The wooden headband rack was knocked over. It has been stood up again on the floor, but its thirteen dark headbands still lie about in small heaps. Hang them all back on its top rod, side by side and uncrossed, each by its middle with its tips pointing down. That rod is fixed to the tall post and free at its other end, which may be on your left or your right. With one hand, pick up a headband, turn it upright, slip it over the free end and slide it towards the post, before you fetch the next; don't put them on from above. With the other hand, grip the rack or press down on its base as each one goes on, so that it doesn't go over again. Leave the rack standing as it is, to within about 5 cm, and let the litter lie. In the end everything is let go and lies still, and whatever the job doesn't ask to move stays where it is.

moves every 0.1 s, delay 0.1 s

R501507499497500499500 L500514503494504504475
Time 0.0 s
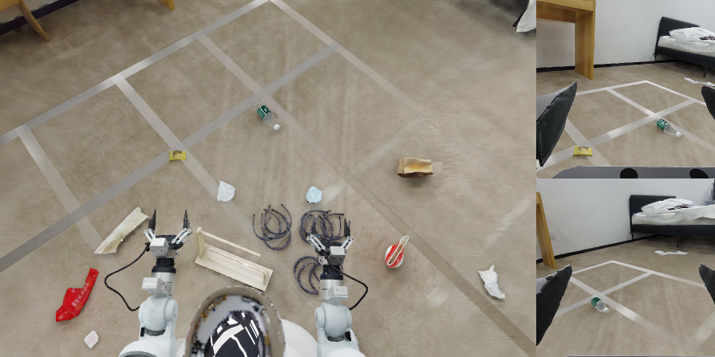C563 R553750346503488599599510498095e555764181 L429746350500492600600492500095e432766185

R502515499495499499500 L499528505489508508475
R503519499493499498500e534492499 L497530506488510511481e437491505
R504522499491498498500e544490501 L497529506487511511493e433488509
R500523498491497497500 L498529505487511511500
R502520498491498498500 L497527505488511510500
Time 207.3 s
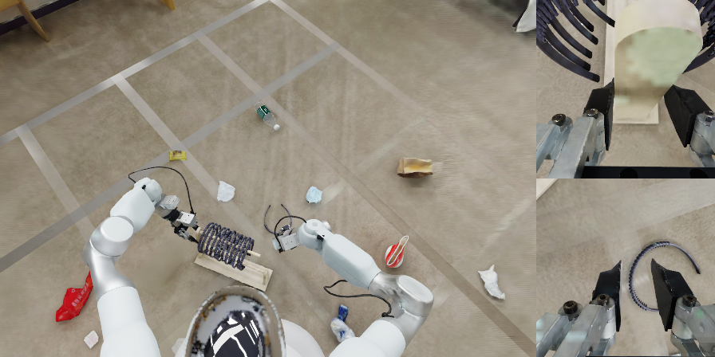C563 R518845355466591522462465586023e602745279 L440838352555576465463484408038e398721310

R514510524502487485500
R514509525502487485500
R514510522500486486500
R515510520499487486500
R510507514500493491500
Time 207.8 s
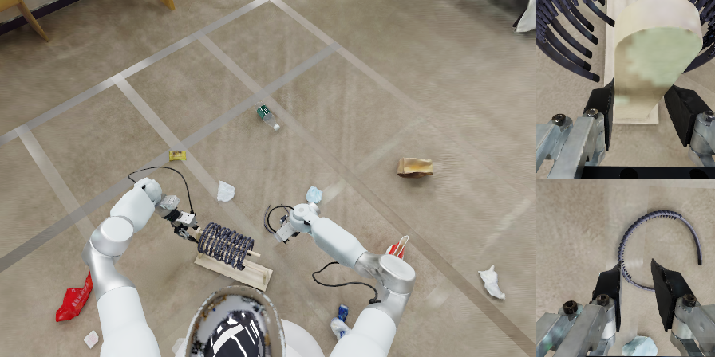C563 R525850366486597517434477572023e592742292 L440838352555576465463484408038e398721310

R507507511499494493500
R509509509499492492500
R508507511499492492500
R506506506499495494500
R505506505499496495500
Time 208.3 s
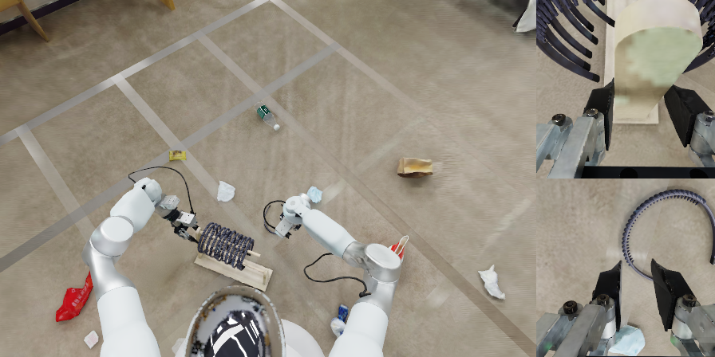C563 R529853372497599515423488562023e584740299 L440838352555576465463484408038e398721310

R504506503499495495500
R504506504499494494500
R504507504499494494500
R503507503499495495500
R503505502499497496500
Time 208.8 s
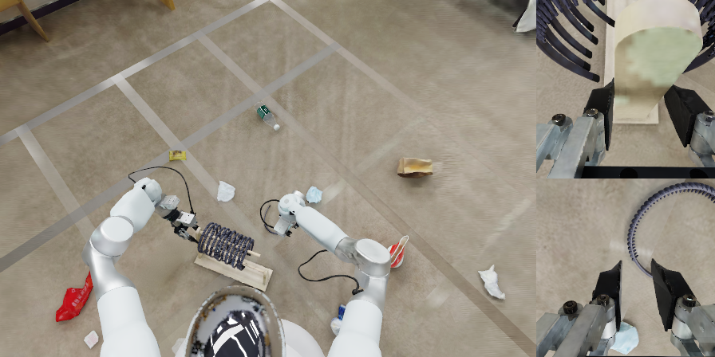C563 R531856373504599513416496555023e579740303 L440838352555576465463484408038e398721310

R502502501
hold
hold
hold
R503513503
R504526506
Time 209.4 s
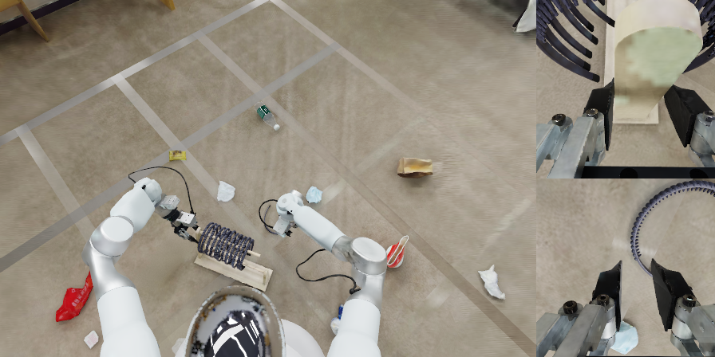C563 R531857374506599513415499553023e576741304 L440838352555576465463484408038e398721310

R506531504
R507528502
R505522502
R503513500
R502510500
